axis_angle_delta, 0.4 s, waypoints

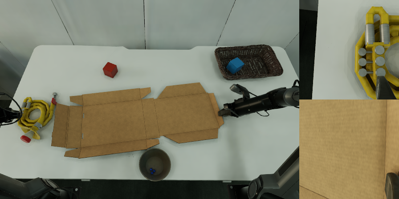R 327 -305 24, 12 59 -80, 9 -81 -58, 4. L 308 558 94, 49 -2 -87, 0 -100 2, 28. Camera -1 17 750, 49 -1 -87, -2 -100 0

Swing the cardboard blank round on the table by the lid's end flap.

right position: -0.9 -1.3 0.0; rotation: -0.89 -0.01 -0.46 3.0; gripper: 0.0
left position: 0.1 0.3 0.8; rotation: 0.96 -0.23 0.13 1.2; gripper: 2.9
